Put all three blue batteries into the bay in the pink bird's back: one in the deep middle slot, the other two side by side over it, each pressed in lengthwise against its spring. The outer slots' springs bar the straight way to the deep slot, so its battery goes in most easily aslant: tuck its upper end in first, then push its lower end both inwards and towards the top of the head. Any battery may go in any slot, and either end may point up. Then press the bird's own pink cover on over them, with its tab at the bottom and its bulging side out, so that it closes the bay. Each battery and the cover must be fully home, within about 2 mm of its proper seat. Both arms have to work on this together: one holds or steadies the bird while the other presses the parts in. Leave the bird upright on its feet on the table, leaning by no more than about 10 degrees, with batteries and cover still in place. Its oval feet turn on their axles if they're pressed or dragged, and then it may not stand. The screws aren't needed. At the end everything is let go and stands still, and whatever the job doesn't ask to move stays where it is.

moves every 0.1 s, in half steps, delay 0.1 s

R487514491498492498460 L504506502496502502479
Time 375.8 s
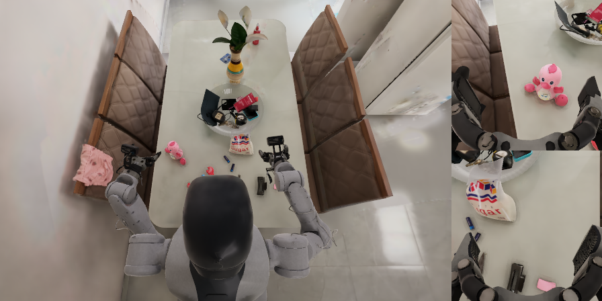C567 R553750355489559580599500514121e597761254 L404745355523527593597501476121e418772238

R475528483494484496460 L506512506492506504479
R464544474490480495460e533476482 L511518509486510507487
R458550470490476493460e541468484 L513522511482512509500
R464550470491476488460 L515518511484510509500
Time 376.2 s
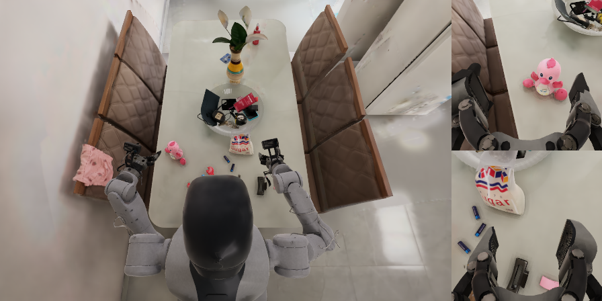C567 R546757351479563575596499528062e599759252 L406749356527537589595502470101e414771241

R462548472491476490468 L515522513483510511500
R456550468490474493484 L517526513481514511500e431476514
R460548472490476493495e524476501 L515522513482514509500e422470510
R462550472490478493500e526472506 L513528511481512513500
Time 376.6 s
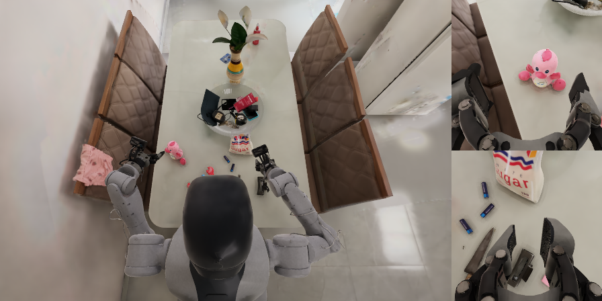C567 R537766345470569566589496545031e603757250 L409754358532550581592504462101e404767245

R464552472489476491500 L515530511479514513500
R462548472490476493500 L517524513480514509500e435460524
R462546474490478493500 L513524513480512509500e427452522
R456550472490476493500 L513530511479514513500
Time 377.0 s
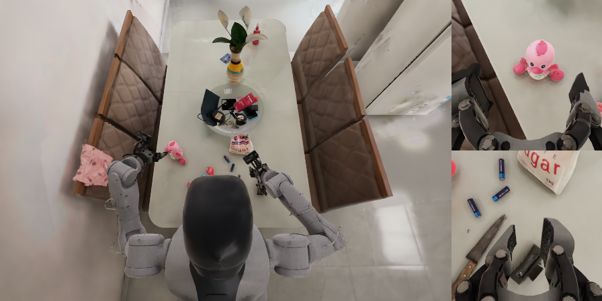C567 R529776339464575555580495560031e605754252 L412760360534563569588504453101e393761250

R458546474490476495500e501492518 L513526511481512513500
R460546472490476495500e503492522 L515524513481512511500e456454537
R462548474492476492500 L515526513481514511500e450444539
R462548474492478492500 L507526512481512513500
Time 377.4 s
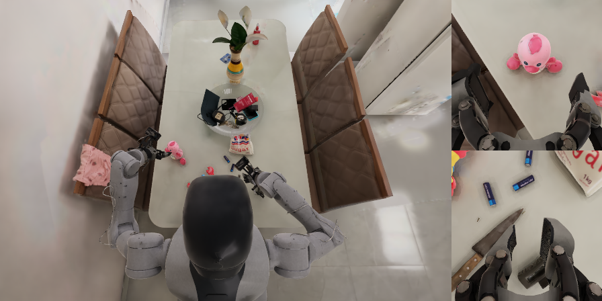C567 R521785333459580543568496573031e603755255 L416766363535575556583503444101e385753257

R462544474492478494500 L509522510483510511500
R465538478492480494500 L511516509486510507500e478462533
R471532482492484494500e494496526 L509514510488508507500e473456524
R475524485494486496500e497492524 L498514506490506509500
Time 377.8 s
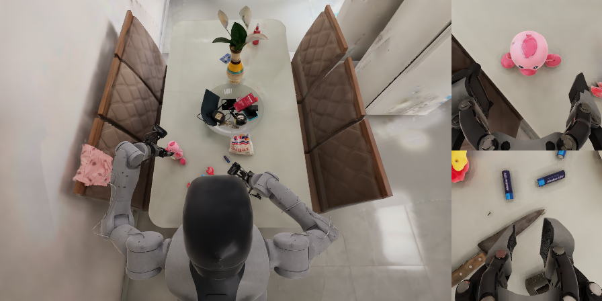C567 R513793328456584532557498582031e600756258 L418770364534583545579501438101e381746264

R485520491498490496500 L502510504492504504500
R488518493498492498500 L502506504494502502500e483470511
R488514493496492498500 L506504504e476464507
R490512495498494498500e501492516 L496506500496502504500
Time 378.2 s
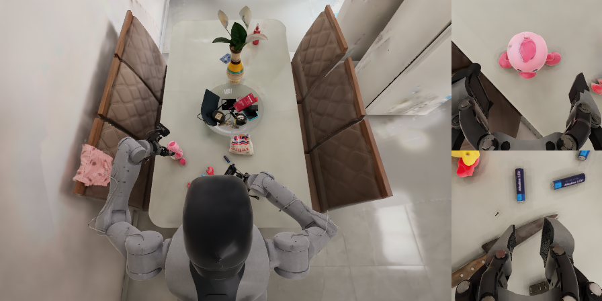C567 R511797326456586527551499586031e600756261 L419771365534585541577500436101e379741267

R490510495e505488516 L496504500
R496510496498496498500 L498502502498502502500e484472505
R496510496498494498500 L502504502498502502500e480466505
R494510496498496498500 L494506500496502504500
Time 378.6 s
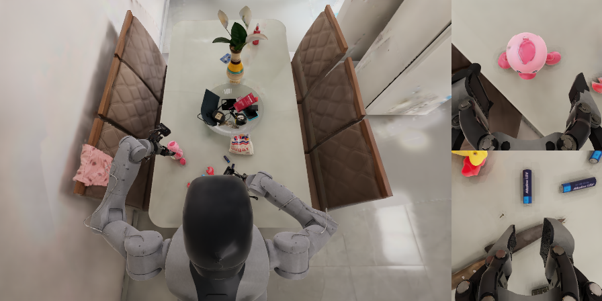C567 R509798325456586525548500588031e600755263 L420772365533586539576500435101e376737268

R496508496 L496502500
hold
Re504492508 Le492486500
Re504492508 Le492486498
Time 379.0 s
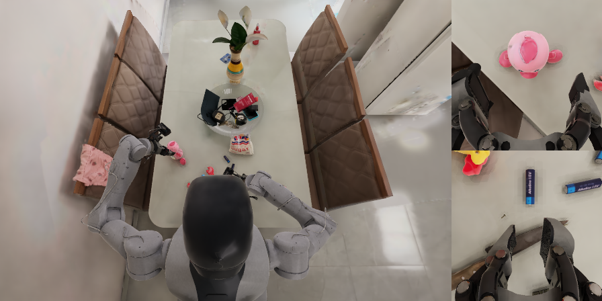C567 R508799325456586523547500588031e599755264 L420772365534586538575499434101e375735268

L494500500
hold
hold
hold
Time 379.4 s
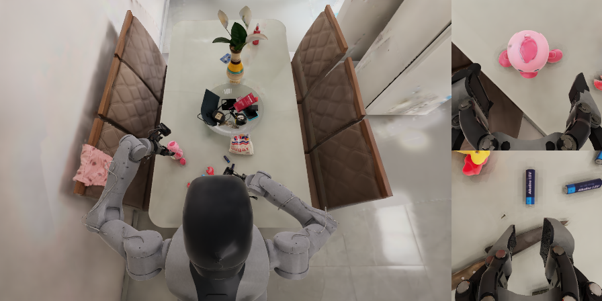C567 R509799325456587524547500588031e600754264 L419772365533587538576500435101e375734268

hold
hold
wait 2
R494504504 L504508504
R488508509 L506518508
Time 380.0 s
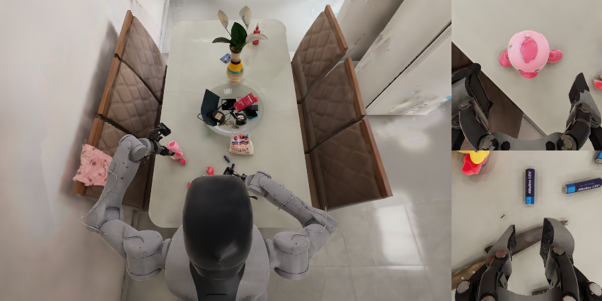C567 R509800325456587524547500588031e599755265 L419773366532587538576500435101e375734269

R477520515 L515534513500498500500
R469530520500502500500 L523544517e509506512
R469534516 L525546515e509504514
R471532512 L519540513498500500500
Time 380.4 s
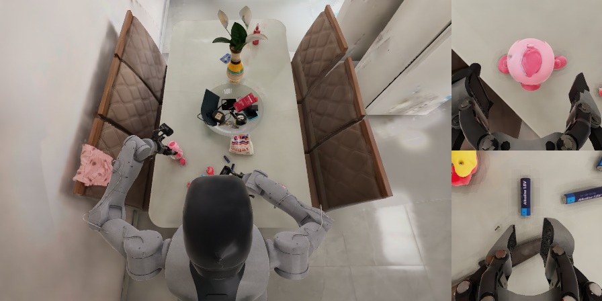C567 R504805329457587524549500587031e595757267 L421780369532587538577500436101e376735270

R478526507e487504513 L517530513
R484520503e491500511 L517524509
R490512503 L514516507
R492508502 L512512503
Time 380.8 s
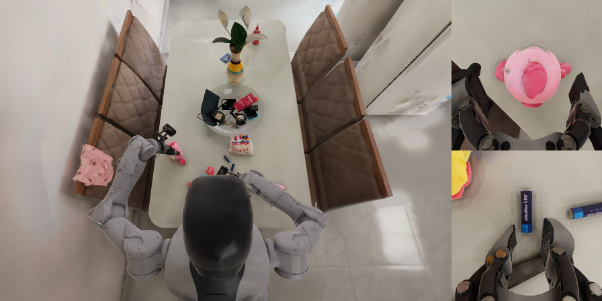C567 R501810330457587524549500587031e593758269 L423785371531587538577500436101e378737272

R494502500500500500470 L510506501500500498460
R498502498500500500470 L508502502500500500460
R498502496500498500483 L508502500500502500460
R498502498500498500488 L508502500500502500460
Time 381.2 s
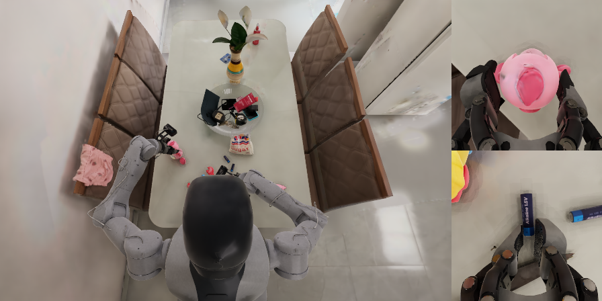C567 R501810330457587524549500587013e592758269 L423786371531587538577500437068e379737272

R498502498500500500488 L508502500500502498460
R500500498500500500488 L506502500500502498460
L504500500500500500460
R502496496 L504490498
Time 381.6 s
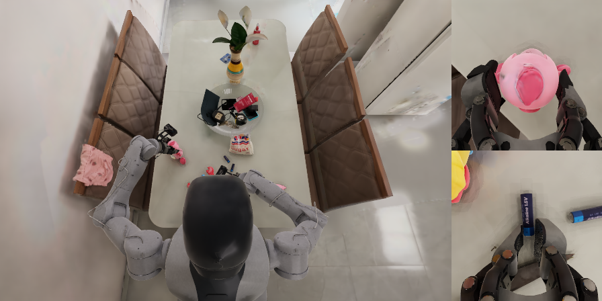C567 R501810330457587525549500587013e592758269 L423786371532587538577500436068e379737272

R504490496 L504480498
R510470495 L504460498504502496490
R516454495 L502444498508502492490
R518436499502496498490 L503452488513504485490e468478468
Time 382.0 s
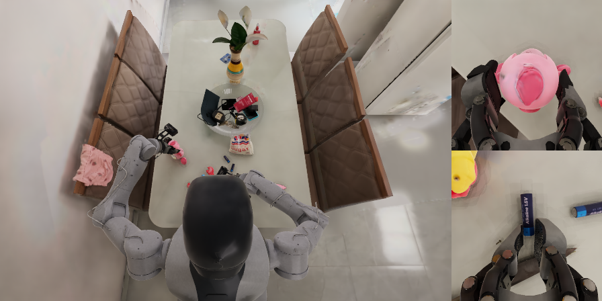C567 R502806328457587523548500588013e594757269 L425780370535585539576498435068e377736271

R516426499502492494490 L509466477517506481490e463482450
R508442506504494496490 L501484478509504489490
R504442506504490496490e512464535 L503488478511504485490
R504432502502484492490e509452550 L511482475517506479490
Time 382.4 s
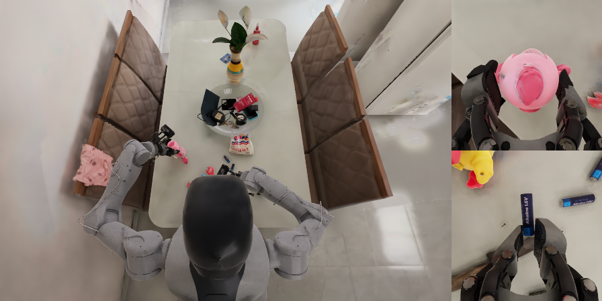C567 R504795326458589519542500591013e595753273 L429774366547575545573495432068e372733263

R505432512505486490490 L504488474513504483490
R501432510505484490490 L506488474513504481490
R496426502501480490490e495448552 L510484471517506477490
R494426508504484492490e499440552 L506490474513506483490
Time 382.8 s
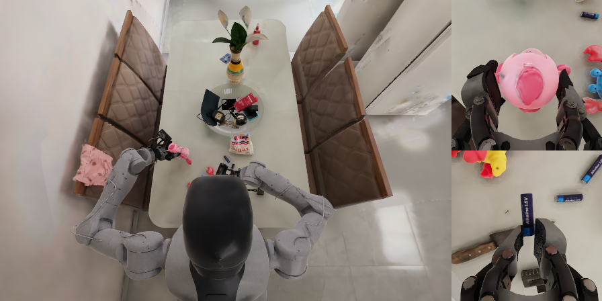C567 R505782326463592514531498595013e595744282 L432771361560561551569492428068e368732254

R501428512505484490490 L506490474513506483490
R500426508503482488490 L510484471517506479490
R496432508504484492490e501410548 L508490473513506481490
R493430512507486490490 L510490471513506481490
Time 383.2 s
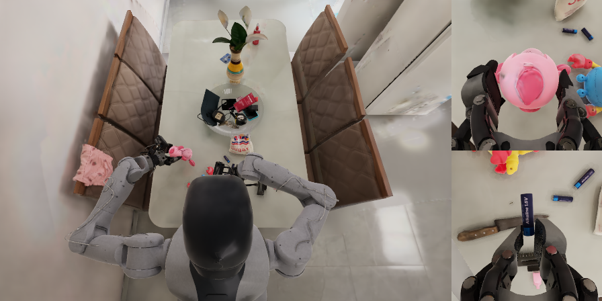C567 R504769326468594510518496598013e594730292 L434769356571547553564490424068e366730247

R489426511507484488490 L510484473517506479490
R484434509505484490490e482406535 L508488473513506483490e502510472
R479438511507484490490e474406532 L509490475513506481490e506516474
R471434510507484490490 L514482473517506475490
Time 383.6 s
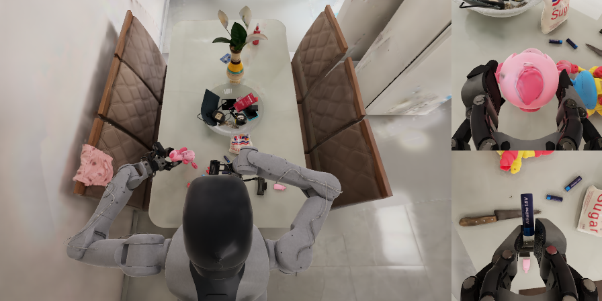C567 R502758327475596509507493599013e591713299 L437766350579530554559490420068e366731242

R468438508508484492490 L513490475513504479490
R466440506505484490490e457414519 L513488475513504481490
R464438506505482488490e451402515 L515482475517506477490
R466440508510484491490 L511486477515506479490
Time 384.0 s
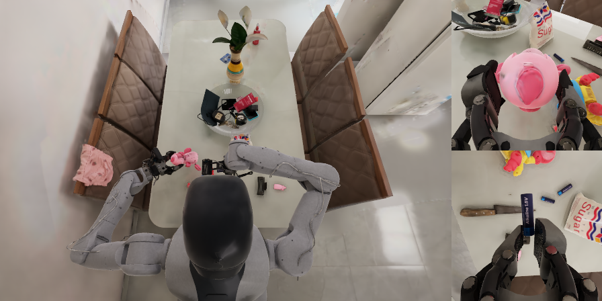C567 R495746327481598508494491599013e583697303 L440763345584511552553490416068e368736238

R460444506508484492490 L511486475515506477490
R452446503505482488490e436416500 L514480471518506473490e514520491
R460456504508486492490e448424495 L511488479513504481490e504506500
R452472507510486491490 L513490475513506481490
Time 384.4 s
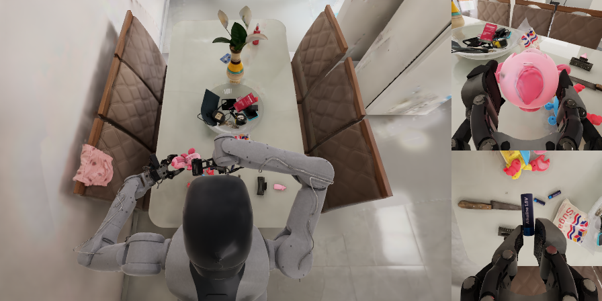C567 R487736328486598510482487598013e572684304 L443761339587492549548491413068e372742235

R438486506507482490490 L516480471519508475490
R450492499506486492490 L513488479513504479490
R450504499506488494490e441462491 L511490481511504481490e503504510
R442510503506486494490e433458488 L511484477515506479490e499500516
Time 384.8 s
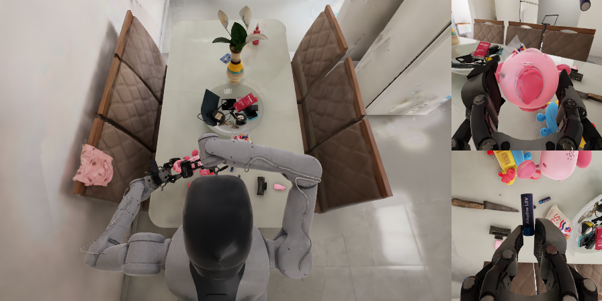C567 R477736328489599512472485595013e560678305 L445757334586473544544494410068e375746235

R442510501508486492490 L513490475513508483490
R466506500504492496490 L505492490507502490490
R470506500502494496490 L507490490507502490490
R468506502504494496490e459468480 L507488486509504487490e497498516
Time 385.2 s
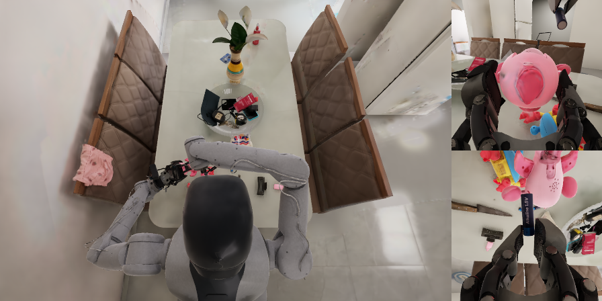C567 R469737329493599514465484592013e550674303 L447756330584462538540497408068e376747237

R466508498504492496490e456460474 L507492486507504488490e495494520
R478500503506494496490 L505496488506504492490
R482500503504496498490 L504494492506502494490
R484502499 L504492496506502494490
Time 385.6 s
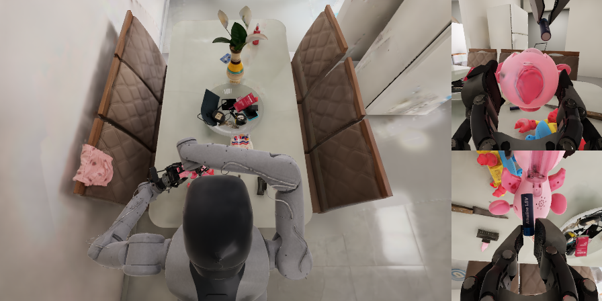C567 R464739329494599516460483590013e543669300 L449755328582455534538498407068e376747239

R486502499502496498490e475470477 L504494496506502494490e497494514
R486502499e472466474 L502494496504502494490e493492514
R488498507506498498490 L502496494504502496490
R486500503502498498490 L500494494
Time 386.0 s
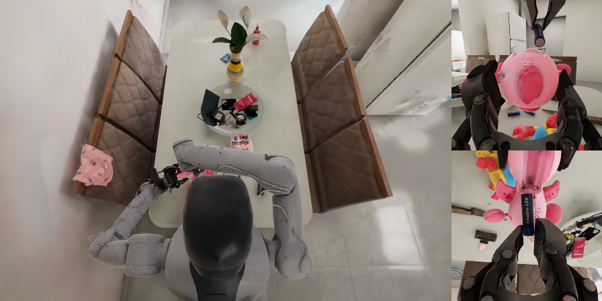C567 R461740329495598517459483589013e539667297 L449754327581450532537500407067e376748241

R488500499 L502494496504500496490
R494500498e489488489 L502494498
Re493486488 Le496496506
R500496502 Le494494506
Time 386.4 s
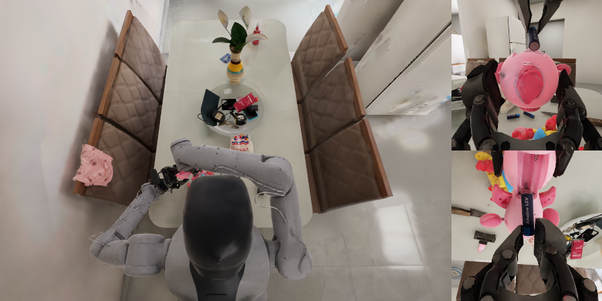C567 R460740329496599516458483589013e537666296 L450753326580448531537500407067e377748241

hold
hold
hold
hold
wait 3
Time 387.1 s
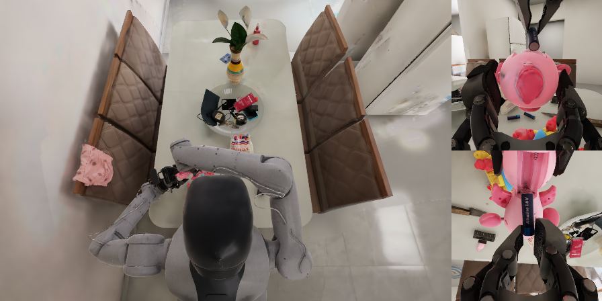C567 R460740329496599517458483589013e536665296 L450753326580448531537500407067e376747242

R496506500
R490510499502500500490
R482522497504502500490
R476530497
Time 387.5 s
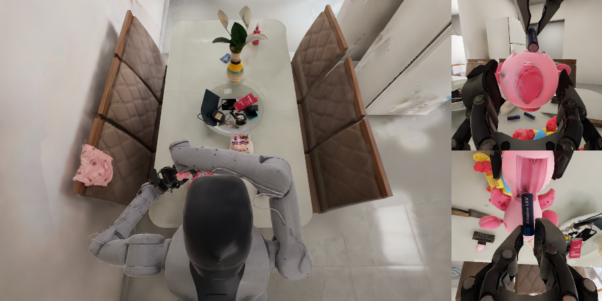C567 R457741329495598518459481589013e535666296 L450753326580448531537500407067e376747242

R478532495502502500490
R482530497
R488526497
R492520498
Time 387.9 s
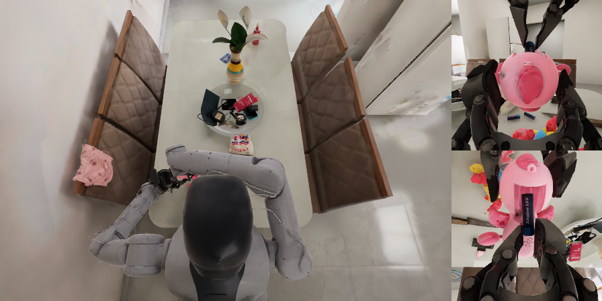C567 R453747328495598519459480589013e531668296 L450753326580448531537500407067e376747242

R496514498
R498510500
R500506500502502500514
R502504502502502500510
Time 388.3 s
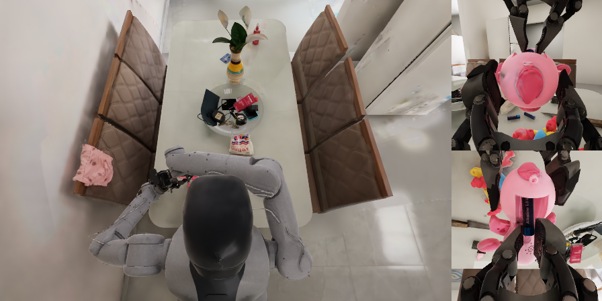C567 R452748328495598520460480589014e530669296 L450753326580448531537500407067e376747242

R502504500500500500508
hold
hold
hold
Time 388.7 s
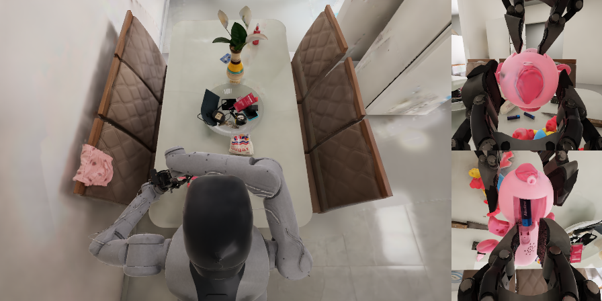C567 R452749328495598520460480589022e530669296 L450753326580448531536500407067e376747242

R502492498
R502484496
R504470496500504500540
R504460496500510500540
R506466502500522502540
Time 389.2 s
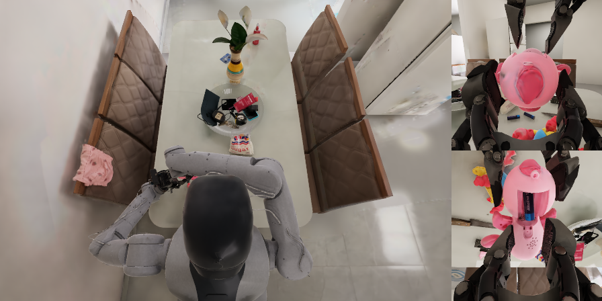C567 R453745326496598519462481591054e530667295 L450753326580448531536500407067e376747242

R506478508500530504540
R510486507500536502540
R513490509498540502540
R511494509498538502524
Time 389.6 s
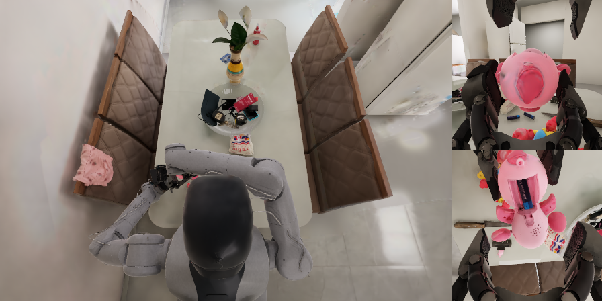C567 R455742327499598518487482598110e530666294 L450753326580448531536500407067e376747242

R513494509498538502510
R514496507498540502500
R517496509500540502500
R519498511500538502500
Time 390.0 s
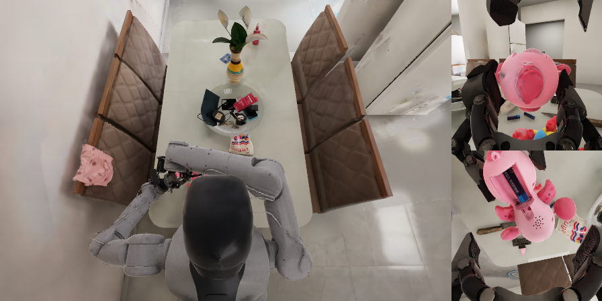C567 R458741328503599516516483597120e530666294 L450753326580448531537500407067e376747242

R521498513498538502500
R523498513498540502500
R521498513498540502500e504492496
R521500513498540502500e504492496
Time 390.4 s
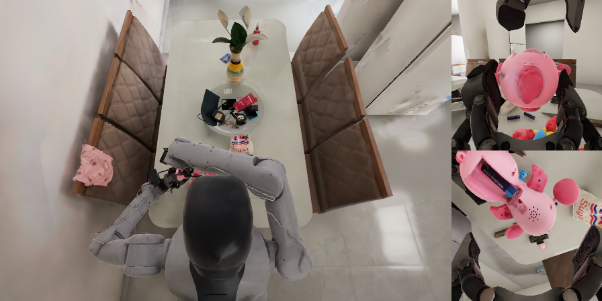C567 R462742330505599513543486589120e531665294 L450753326580448531537500407067e376747242

R521498517500540502500
R521500513498538504500
R521498513498540504500
R521502511498540502500
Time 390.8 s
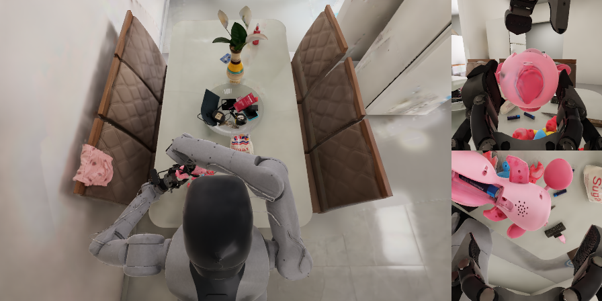C567 R467742332507599510567488573120e532665294 L450753326580448531537500407067e376747242

R519506509498538502500
R517506511498538502500
R515506509498534502500
R510506507498524502500
